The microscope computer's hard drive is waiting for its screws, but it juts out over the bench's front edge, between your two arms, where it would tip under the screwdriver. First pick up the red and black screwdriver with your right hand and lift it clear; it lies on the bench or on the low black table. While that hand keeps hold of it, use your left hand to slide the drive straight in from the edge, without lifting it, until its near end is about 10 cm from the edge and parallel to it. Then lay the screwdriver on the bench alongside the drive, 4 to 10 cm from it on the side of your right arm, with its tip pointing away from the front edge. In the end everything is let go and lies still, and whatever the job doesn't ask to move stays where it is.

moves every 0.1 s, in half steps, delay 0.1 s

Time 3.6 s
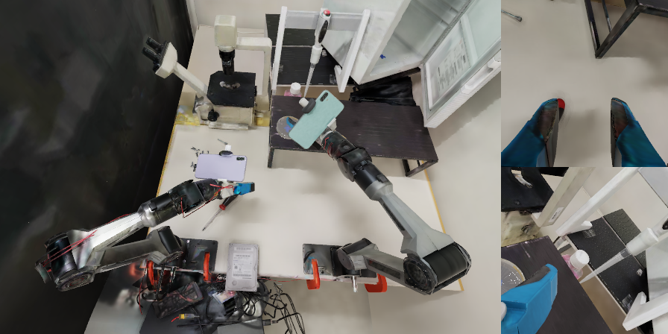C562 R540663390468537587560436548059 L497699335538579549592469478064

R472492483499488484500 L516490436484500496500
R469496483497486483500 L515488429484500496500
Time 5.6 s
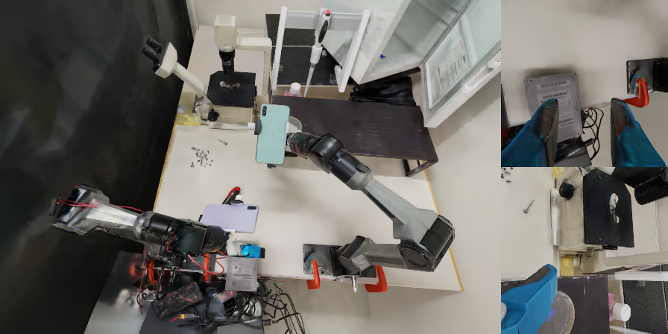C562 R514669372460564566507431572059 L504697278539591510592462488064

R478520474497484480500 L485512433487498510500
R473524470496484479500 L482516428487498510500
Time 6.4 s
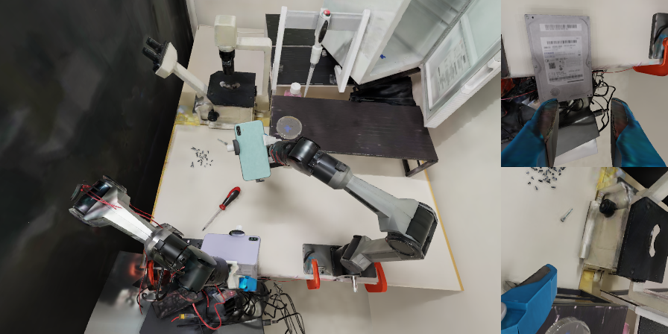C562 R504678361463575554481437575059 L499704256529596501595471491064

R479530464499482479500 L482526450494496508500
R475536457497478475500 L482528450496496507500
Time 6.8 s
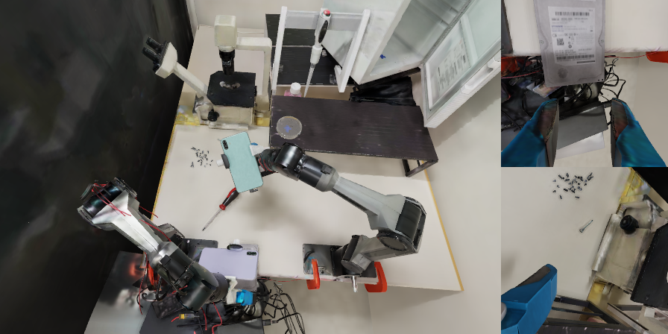C562 R499684354466581548467442574059 L496709248524597500597476493064

R474546447497476472500 L494512486
R478542452497478475500 L496506493
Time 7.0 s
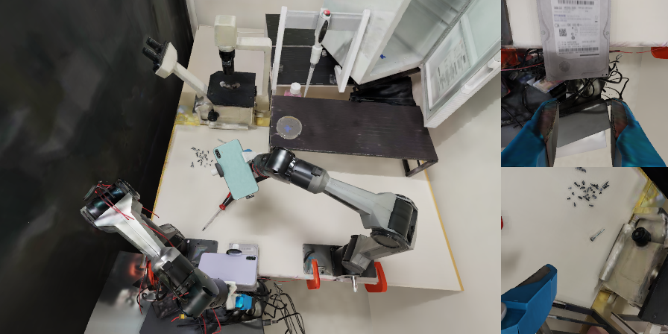C562 R496688350469584545459446573059 L495710246523597500597477494064

R478544449499476473500 L494504494
R478544446497476472500 L494504494
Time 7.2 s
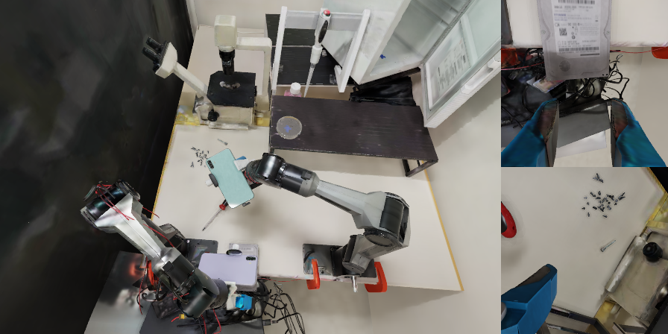C562 R494692345471586541451450571059 L495710246523597500597477494064

R479540450499478473500 L494504494
R482540453499478476500 L496502496
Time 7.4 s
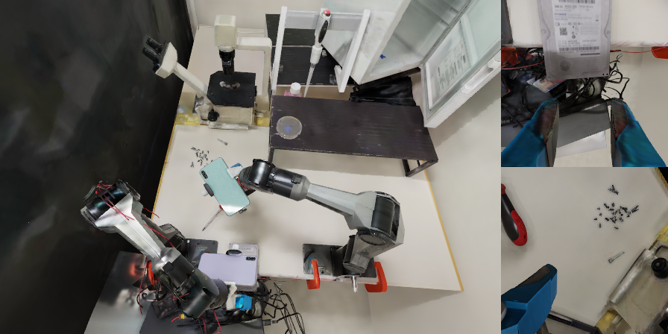C562 R491696340475589538443454568059 L495710246523597500597477494064

R486536457499480479500 L497502497
R489530463500482480500
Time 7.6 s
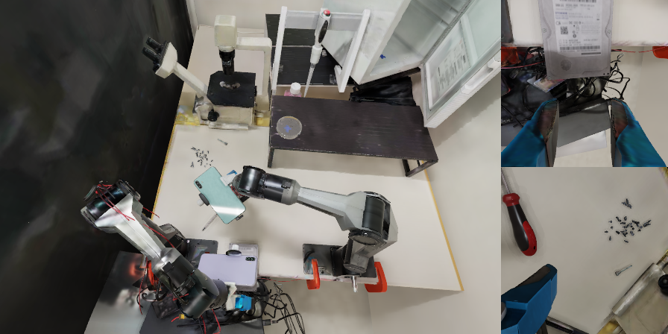C562 R489700336478591536437459566059 L495711246523597500597477494064

R492524469500486483500
R496516479502490487500
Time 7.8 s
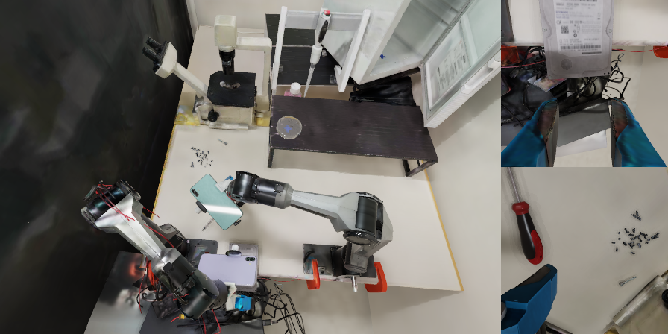C562 R487703333480592534432462563059 L495711246522597500597478494064

R499512484501490490500
R500510489501492490500
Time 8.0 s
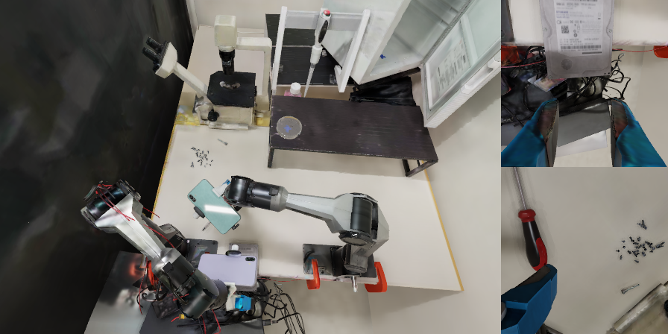C562 R486704330482592533430464562059 L495711246522597500597478494064

R501508490501492490500
R501508490501492490500
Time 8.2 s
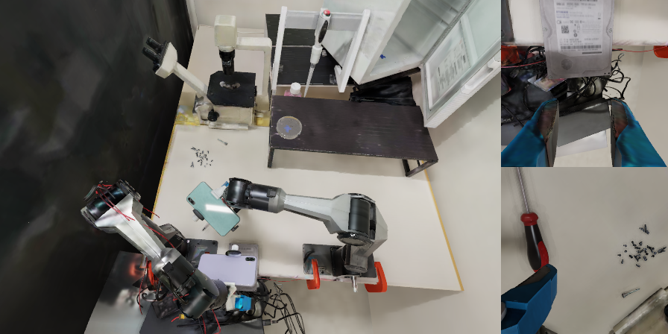C562 R486705329483593533428465560059 L495711246522597500597478494064

R501508490503492492500
R500508489503494492500
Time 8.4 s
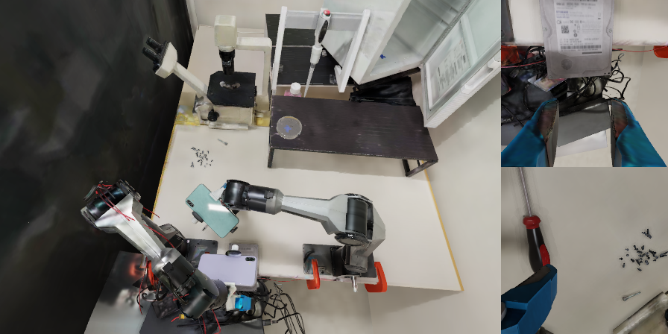C562 R485706328484593533427466559059 L495711246522597500597478494064

R501508490503494492500
R504504496501496493500
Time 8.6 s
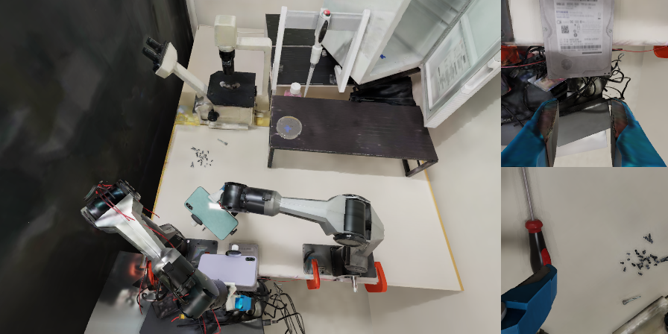C562 R484707327484593532425467558059 L495711246522597500597478494064

R507500501501498496500
R508496503
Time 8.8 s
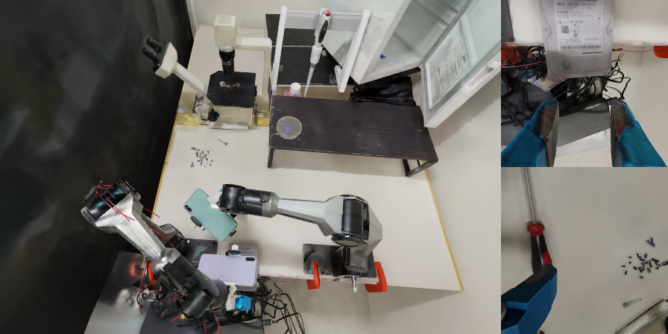C562 R484708326485593532425468558059 L495711246522597500597478494064

R508496503
R508496503
R508496503
R508496503
R506496503
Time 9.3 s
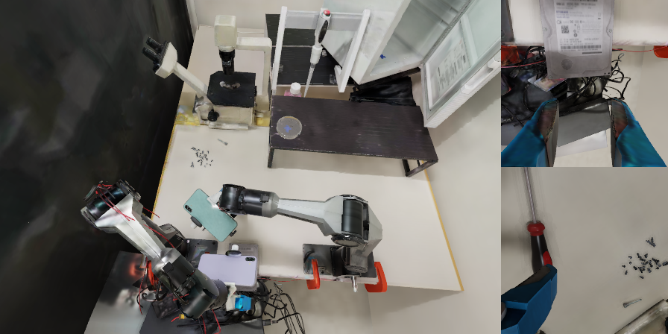C562 R485708327485594532425468558059 L495711246522597500597478494064

R503496503
hold
